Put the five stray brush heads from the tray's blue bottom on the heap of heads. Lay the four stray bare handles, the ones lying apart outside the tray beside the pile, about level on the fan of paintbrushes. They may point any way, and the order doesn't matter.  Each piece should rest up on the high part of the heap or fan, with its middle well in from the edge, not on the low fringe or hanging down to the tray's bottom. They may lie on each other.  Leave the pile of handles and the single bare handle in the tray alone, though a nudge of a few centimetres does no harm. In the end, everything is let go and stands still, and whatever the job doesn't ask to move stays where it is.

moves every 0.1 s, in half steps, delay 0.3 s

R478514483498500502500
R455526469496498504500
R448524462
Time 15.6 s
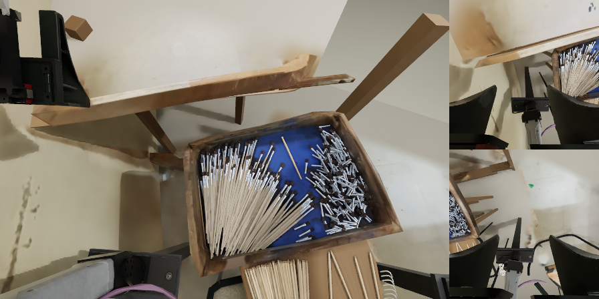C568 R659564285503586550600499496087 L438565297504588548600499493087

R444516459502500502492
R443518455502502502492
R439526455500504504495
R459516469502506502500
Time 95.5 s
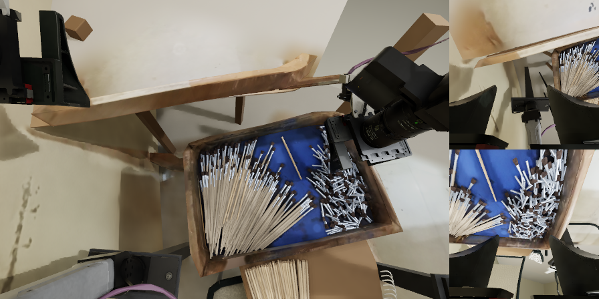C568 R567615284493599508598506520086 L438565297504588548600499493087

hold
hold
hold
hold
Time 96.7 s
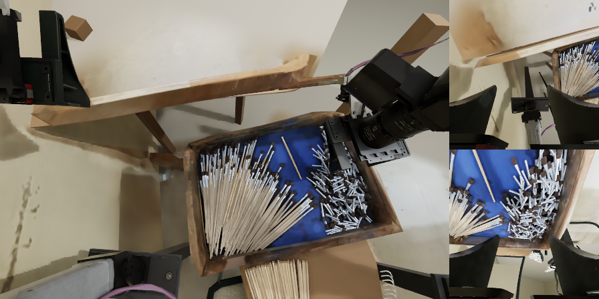C568 R568616284493600507598505520086 L438565297504588548600499493087

done
